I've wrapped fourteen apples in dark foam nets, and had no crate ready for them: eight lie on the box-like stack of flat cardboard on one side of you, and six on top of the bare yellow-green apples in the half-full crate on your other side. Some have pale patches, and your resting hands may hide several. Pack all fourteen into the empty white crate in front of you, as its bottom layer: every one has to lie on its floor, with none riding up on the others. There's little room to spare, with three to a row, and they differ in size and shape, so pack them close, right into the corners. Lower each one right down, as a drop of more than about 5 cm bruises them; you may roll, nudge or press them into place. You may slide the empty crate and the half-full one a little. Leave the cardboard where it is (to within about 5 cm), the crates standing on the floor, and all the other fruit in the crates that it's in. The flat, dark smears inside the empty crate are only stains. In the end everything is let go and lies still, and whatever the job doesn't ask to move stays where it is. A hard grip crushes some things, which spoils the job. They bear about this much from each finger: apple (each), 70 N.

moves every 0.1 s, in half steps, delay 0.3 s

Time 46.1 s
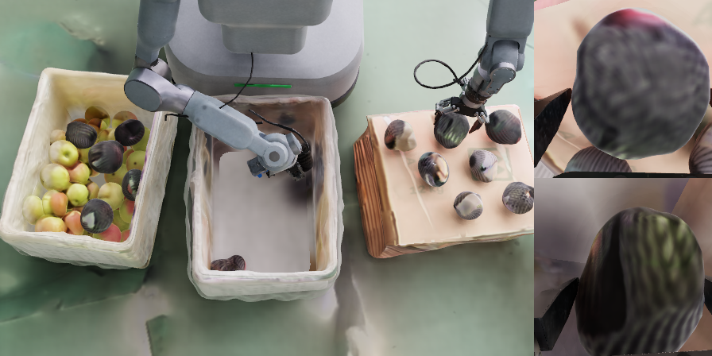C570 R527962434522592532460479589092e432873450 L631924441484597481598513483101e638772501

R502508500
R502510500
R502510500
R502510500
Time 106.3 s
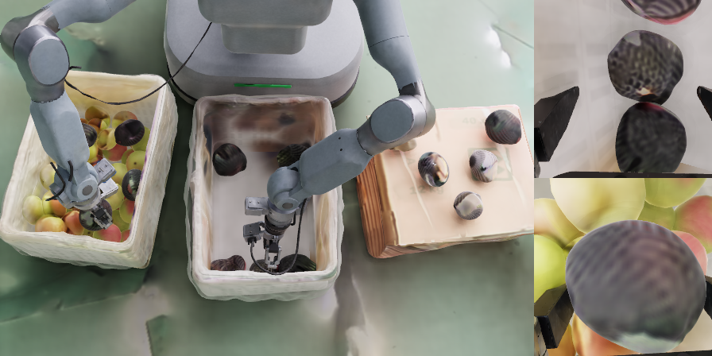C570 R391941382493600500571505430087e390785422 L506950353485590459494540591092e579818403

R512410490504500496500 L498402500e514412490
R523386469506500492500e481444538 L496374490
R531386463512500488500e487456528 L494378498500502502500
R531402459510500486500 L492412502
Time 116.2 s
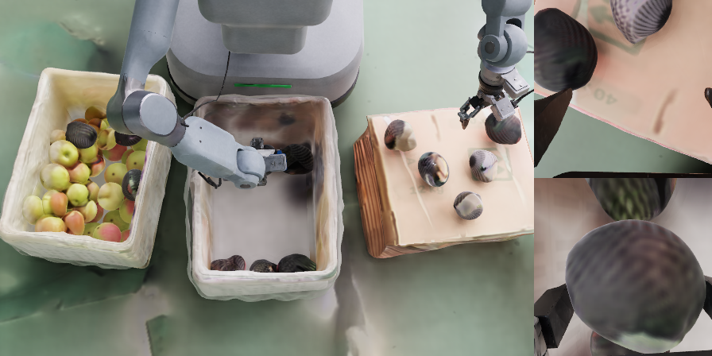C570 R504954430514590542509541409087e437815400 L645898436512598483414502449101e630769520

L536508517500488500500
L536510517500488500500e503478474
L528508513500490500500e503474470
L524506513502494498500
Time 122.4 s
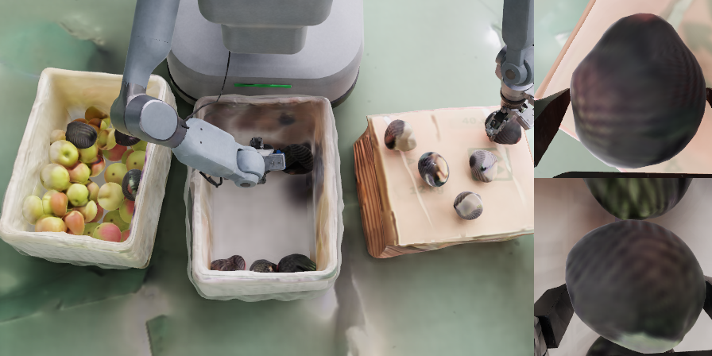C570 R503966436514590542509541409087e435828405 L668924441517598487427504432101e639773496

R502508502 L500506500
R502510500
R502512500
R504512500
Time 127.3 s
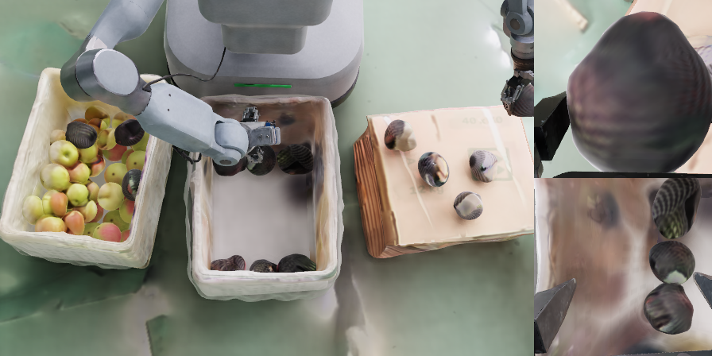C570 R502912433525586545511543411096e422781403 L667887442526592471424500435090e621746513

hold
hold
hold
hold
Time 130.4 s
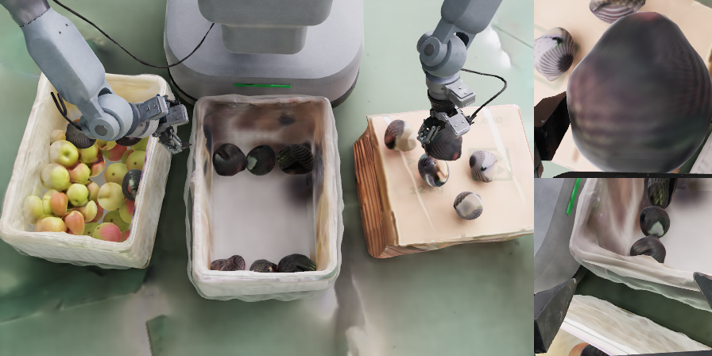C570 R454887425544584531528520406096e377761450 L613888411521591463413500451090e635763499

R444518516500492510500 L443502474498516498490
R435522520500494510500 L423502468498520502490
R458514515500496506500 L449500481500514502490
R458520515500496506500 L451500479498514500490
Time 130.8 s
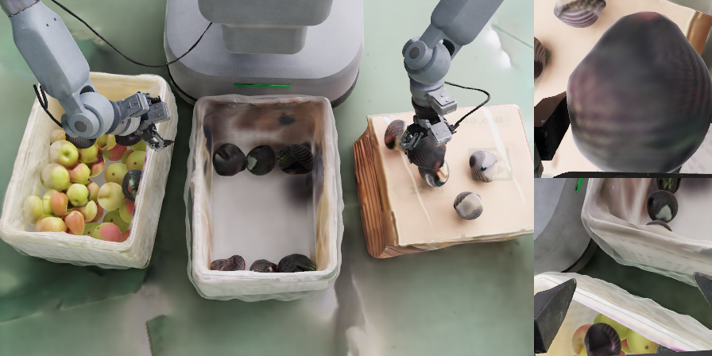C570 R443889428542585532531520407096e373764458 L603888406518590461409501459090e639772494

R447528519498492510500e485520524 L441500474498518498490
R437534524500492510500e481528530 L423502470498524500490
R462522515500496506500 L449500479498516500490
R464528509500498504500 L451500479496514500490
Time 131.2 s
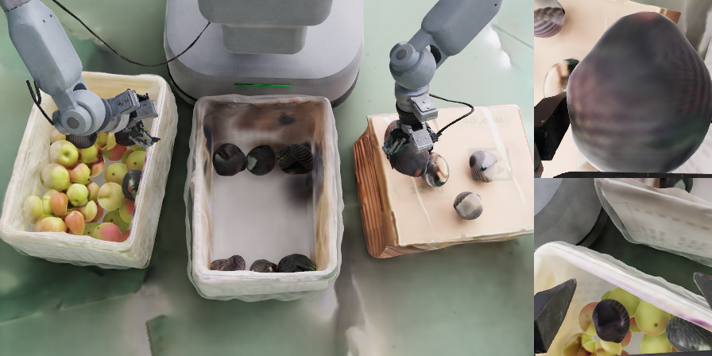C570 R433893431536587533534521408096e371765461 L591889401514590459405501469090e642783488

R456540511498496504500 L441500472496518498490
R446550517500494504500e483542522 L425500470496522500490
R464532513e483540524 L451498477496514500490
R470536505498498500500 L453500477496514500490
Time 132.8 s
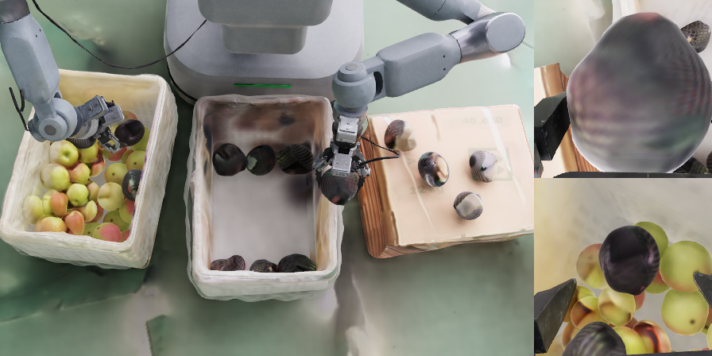C570 R407921437529590532543517411096e366781465 L547889383496586449402506517090e631829458

R496502500 L443508474496518494490e470502441
L431508472496520496490e466494433
L445526472498522490490
L451548477502524484490
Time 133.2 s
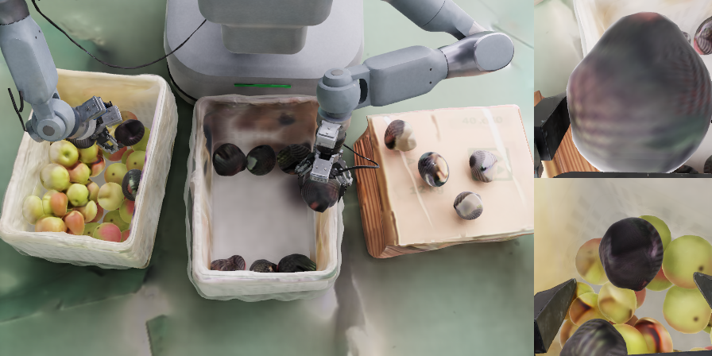C570 R405922437529590531544516412096e366782465 L535890378492584447405509529090e625833449

L470540487504516490490e475490455
L490546494508512490490e485476462
L506560494510512484490
L504574500512514482490
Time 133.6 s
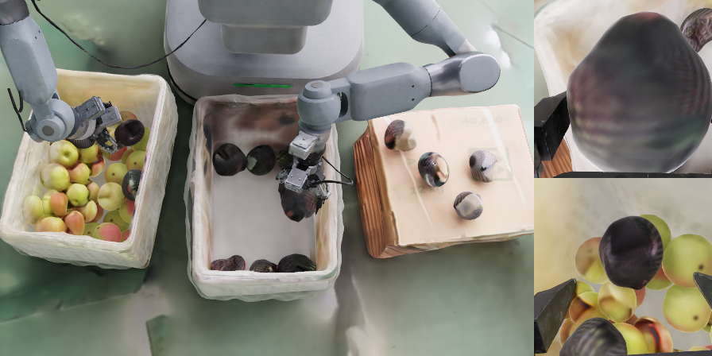C570 R405922437529590531544516412096e366782465 L524895374490585449411515543090e618834437

L506574500512512482490e475458445
L510572496514512482490e472446439
L512574496514514482490
L512550496508510488490
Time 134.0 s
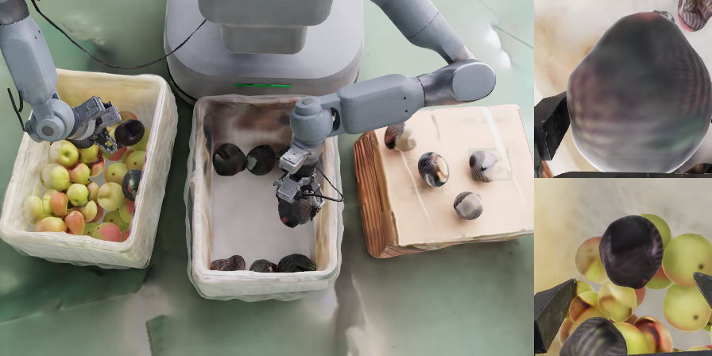C570 R405922437529590531544516412096e366782465 L524907374494590456417520552090e615830430

L512552498510508488490e469466459
L510562500512512486490e453454445
L514572496514514482490
L516550494508508486490
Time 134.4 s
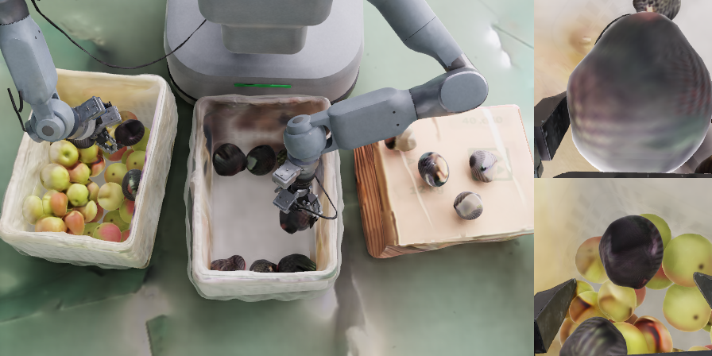C570 R405922437529590531544516412096e366782465 L525920375499594465423522560090e609823421

L514552494510508488490
L512564500514512488490e435462452
L516570496514514486490e423464450
L518548490508510488490
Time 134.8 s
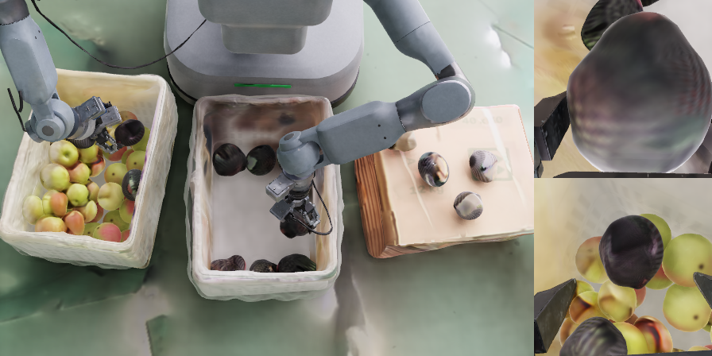C570 R405922437529590531544516412096e366782465 L527932375505596474430522568090e600817412

L516540490506508490490
L510538496508508492490e449490479
L508536498508506492490e445486476
L510528492504506492490
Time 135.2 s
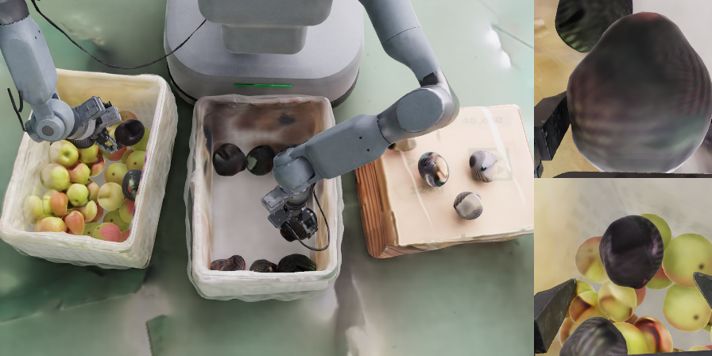C570 R405922437529590531544516412096e366782465 L528943376510598482438520575090e589812404

L508524492504504494490
L506520498e462486487
L504516498502504498490e456478485
L506510496502504496490
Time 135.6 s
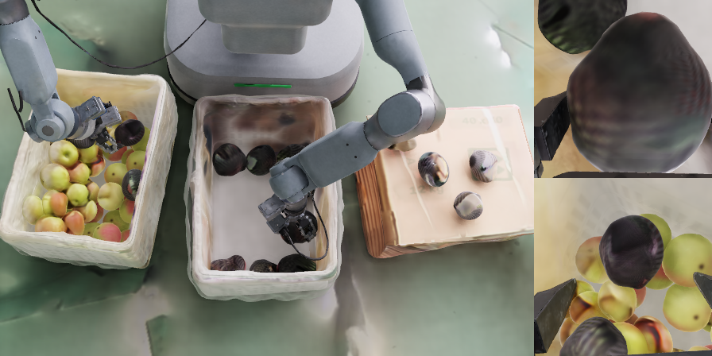C570 R405922437529590531544516412096e366782465 L529949376513598487442519579090e580810401

L508510494502502496490
L504514498502502498490e464488491
L504516500502504498490e458486489
L506508496
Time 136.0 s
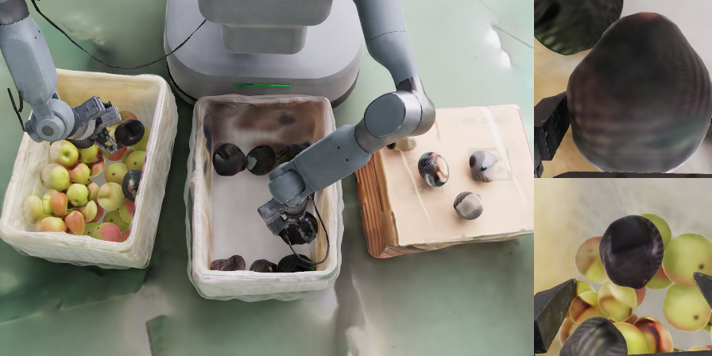C570 R405922437529590531544516412096e366782465 L530952376515598489443518580090e574808399

L506502492
hold
hold
hold
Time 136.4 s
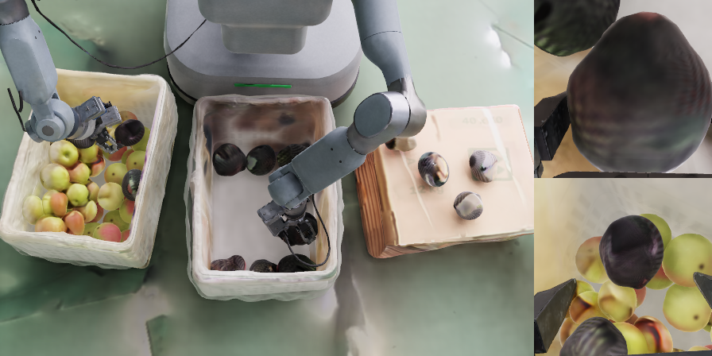C570 R405922437529590531544516412096e366782465 L530954376515598490445517581090e569807398

R502502500 L500504498
R504506502500498500500 L500506498
R504510502500496500500 L500506500
R504510500498496500500 L500508502e478494495
R504510500498496498500 L500508502e474492495
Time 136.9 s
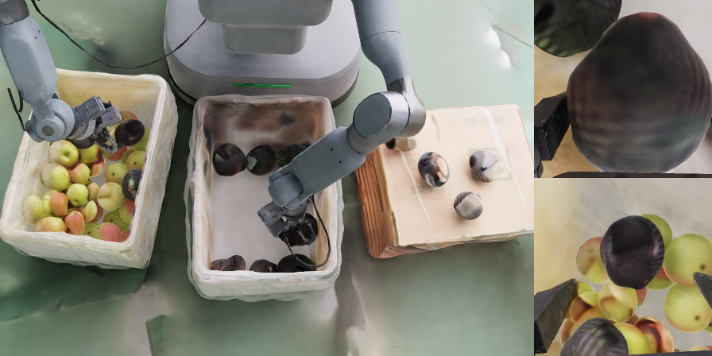C570 R405923438529590531544516412096e366782464 L530955376515598490445517581090e569807398

R506506502 L502504498
R502508502500496500500 L504504498
R504508500498496500500 L502506500
R504510500498496498500 L500508502
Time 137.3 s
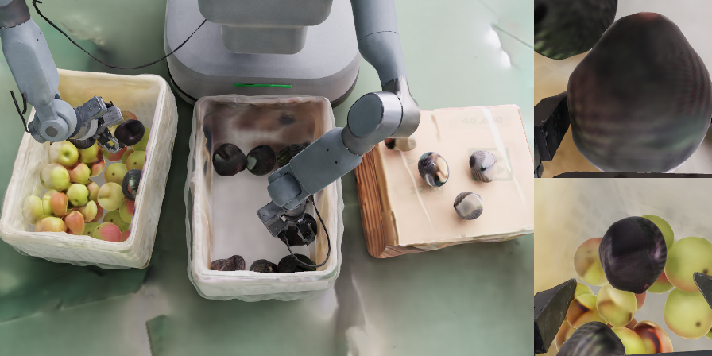C570 R406925439529590532546516413096e366782463 L530956376515598490445517582090e566806397

R506506500 L500508502
R504508500498496500500 L500508500
R504510498 L500508500
R508510502498496498500 L500510502
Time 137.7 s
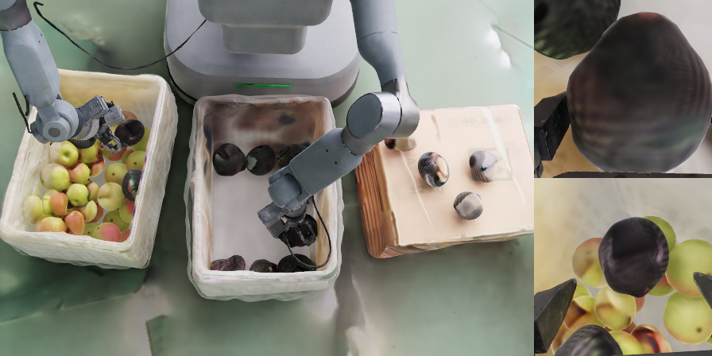C570 R406927439529590532548515414096e367783461 L530957376515598490445517581090e566807397

R506506502 L500508502
R504506500500496500500 L502508502e488502500
R504508498 L500508500e488502500
R504510500498496498500 L502508500
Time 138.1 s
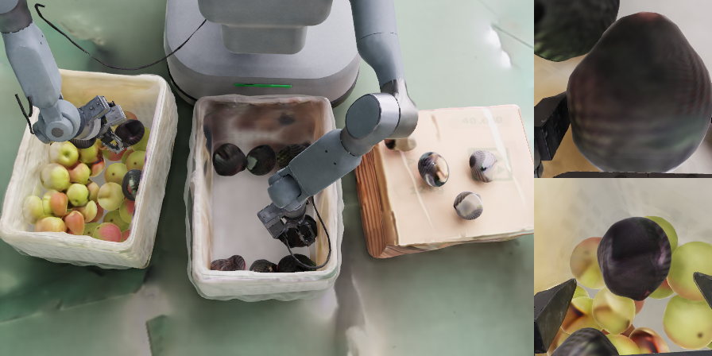C570 R407928440529590531550513414096e367783460 L530958376515598490445517581090e565807397

R502508500 L502506498
R504508500 L500508502
R506508500 L500508502
R504510500 L500510502
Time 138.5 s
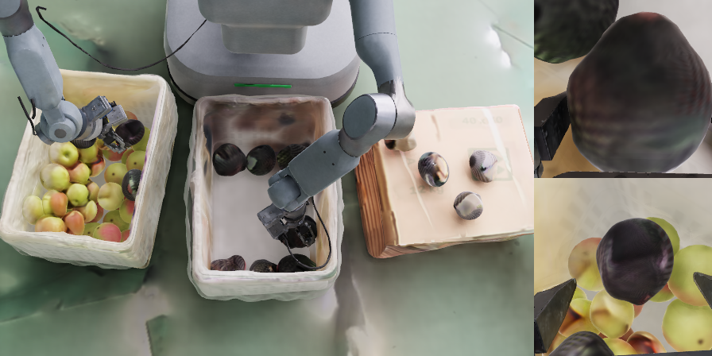C570 R407930440529590531552513416096e367784458 L530959376515598489445517581090e564808397

R504510500 L500510502
R504510500 L500510500
R504510500 L500510500
R504510500 L502510500
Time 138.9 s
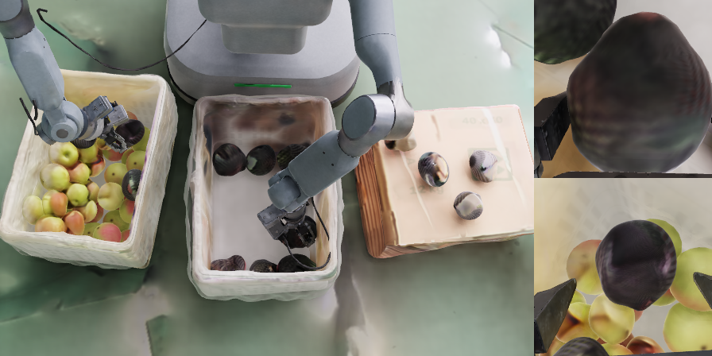C570 R408932441529590531552512416096e368785457 L530960376515598490445517581090e563809397

R504510500 L500510502
R504510500 L500508502
R504510500 L500510502
R504510500 L500510500
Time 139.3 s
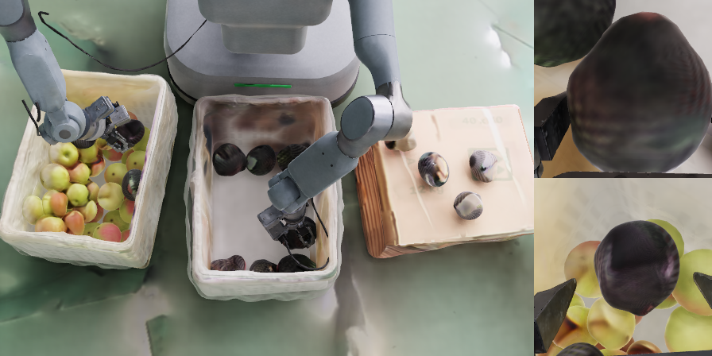C570 R409934442529590531552512416096e368785455 L530962376515598490445517581090e563810398

R504508498 L500510502
R502508498 L500510500
R504510498 L500512502
R504512500 L502512502
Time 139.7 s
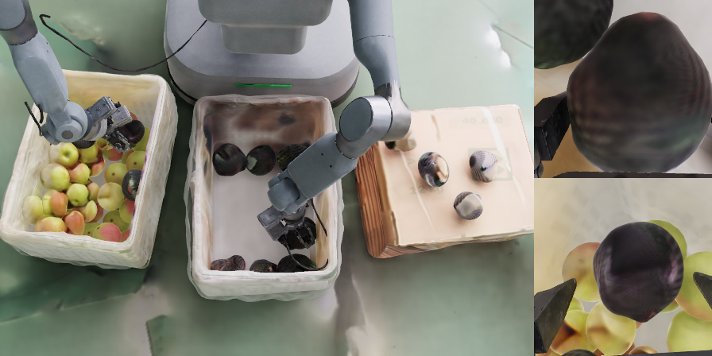C570 R409936443529590531552512416096e369786454 L530964376515598490445517581090e563812398

R504512500 L500514502
R504510500e500510498 L500514500
R504510500e500510498 L500512500
R506510500 L502512500
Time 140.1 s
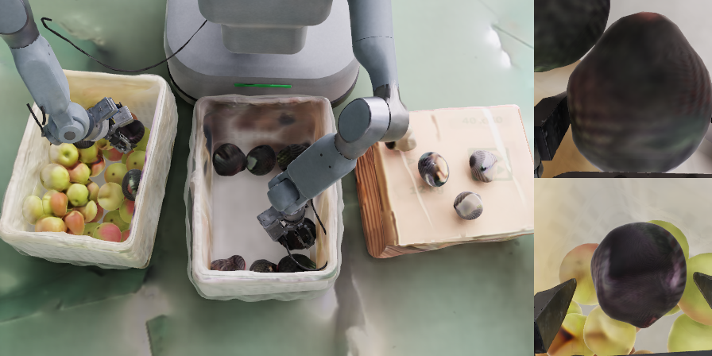C570 R410938443529590531552512416096e369787452 L530965376515598490445517581090e562813398

R504512502 L502512500e504518504
R504510500 L502512500e506518504
R504510500 L502510500
R504510500 L504506496
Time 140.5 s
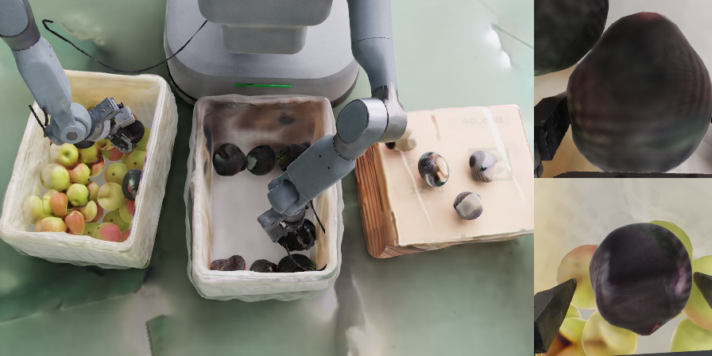C570 R410940444529590531552512416096e369789451 L530968375515598489445517582090e561815398

R506512500 L504506496
R504512500 L506504494
R506510500 L508502492
R504508498 L508502492
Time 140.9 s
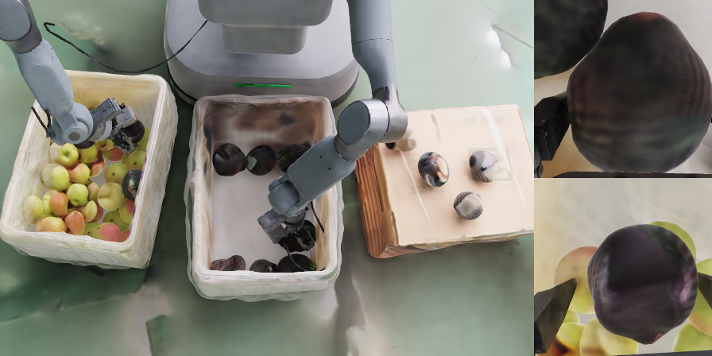C570 R411941445529590531552512416096e370790450 L530969375515598489445517582090e562817399

R504506498 L508504494
R502504496 L506504496
R502502496 L508506496
R502500496 L508510496
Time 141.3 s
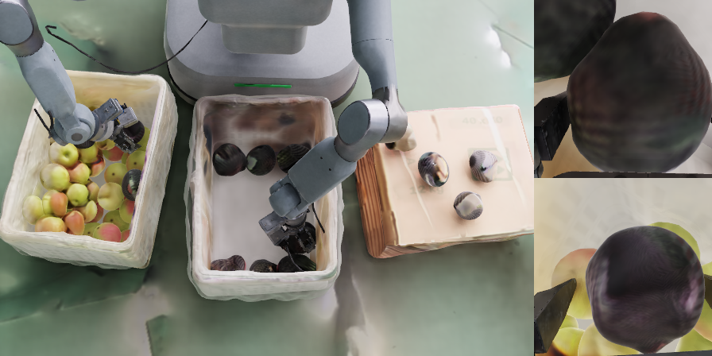C570 R412943445529590531552512416096e371791448 L531969374515598490445517582090e562817399

R504500496 L508512496
R504500496 L508512496
R504500498 L508512496
L508512496
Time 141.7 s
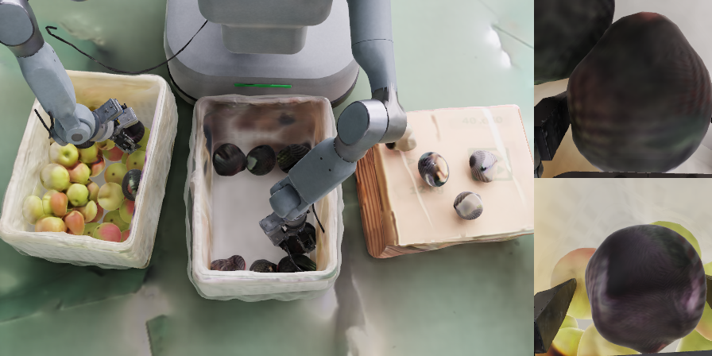C570 R411944445529590531552513416096e371791448 L531970374515598490445516582090e562818399

L508512496
L508512496
L508512498
L500500500500500500490
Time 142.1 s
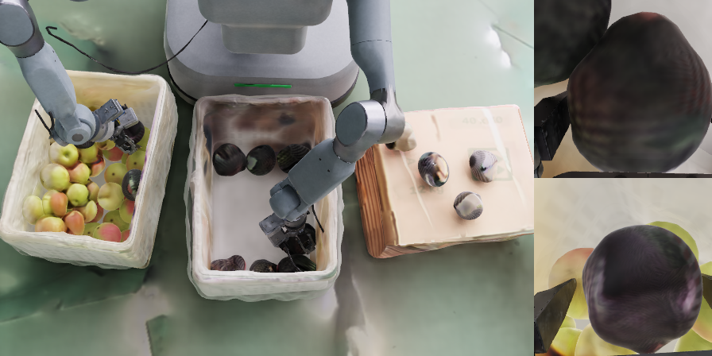C570 R412944445529590531552512416096e371791448 L531972374515598490445517582090e561820400

L500500500
hold
hold
R498496498500500500494 L502502500500500500514
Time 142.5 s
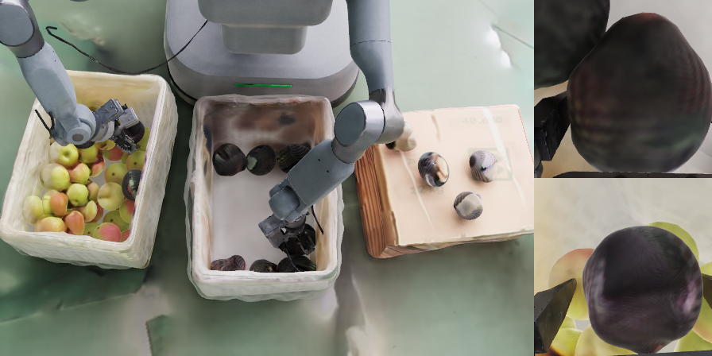C570 R412944445529590531552512416096e371791448 L531973373515598490445516582090e561820400

R496490496500500500494 L502502500500500500510
R496492498500500500488 L502502500500500500508
R498498502500500500488
R498500504500500500488
R500500502500500500488
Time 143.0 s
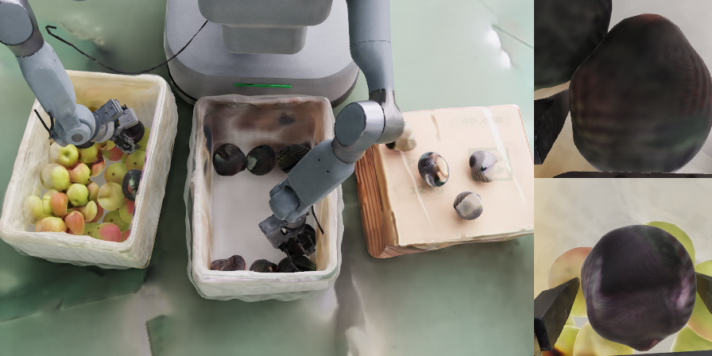C570 R412943444529591531553512416090e371791448 L531973373515598490444517581098e561820400

R500498500500502500488
R502498498500502500488
R502500498500502500494
R502500498500500498494
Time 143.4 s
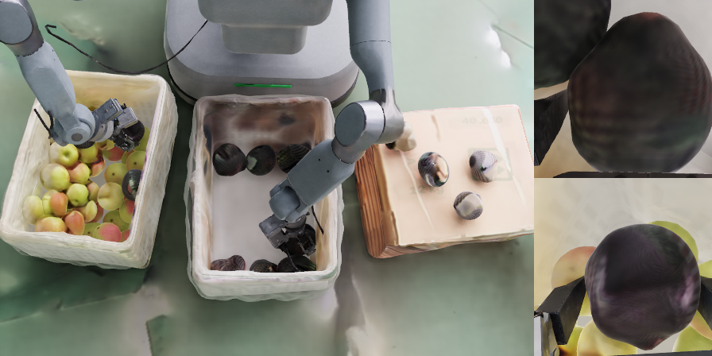C570 R411943445529591531553513416079e370791449 L531973373515598490444516582099e561820400

R500496498500500498494 L498482502
R500492498500500500504 L496462502
R500488498 L492440502
R498488502 L490428504
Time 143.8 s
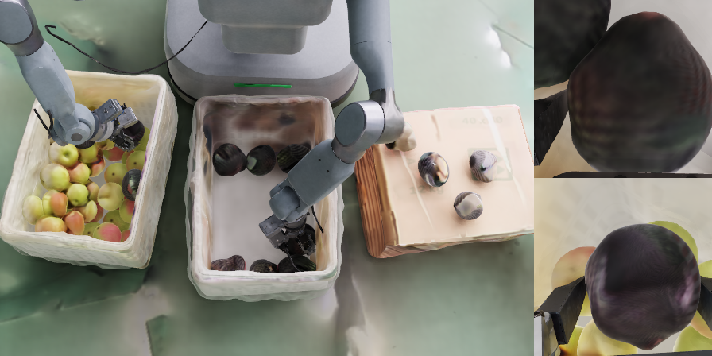C570 R411942445529590531553512416078e370790449 L531972374515598490445517582099e562818399

R496488504 L490430506
R494482502 L492430506e526448495
R494476502 L492426506
R496474500 L494428504
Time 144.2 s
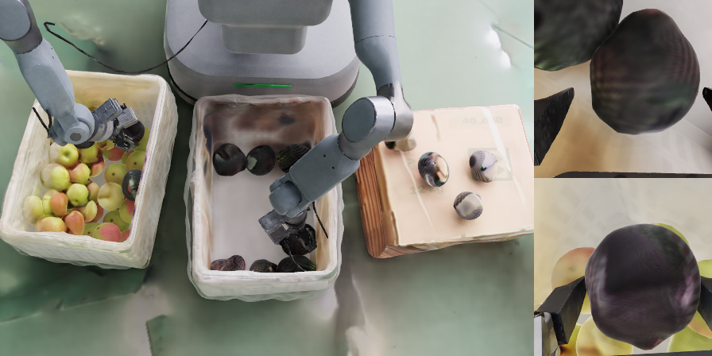C570 R412940444529591531553512416078e370789450 L531962373515598490444517581099e565811398

R496444498502500502500 L492416504
R496414494504500504500 L496402504
R510394486508504508500e475494599 L494390502e510400504
R522390487512508514500e482506582 L494390502e502396508
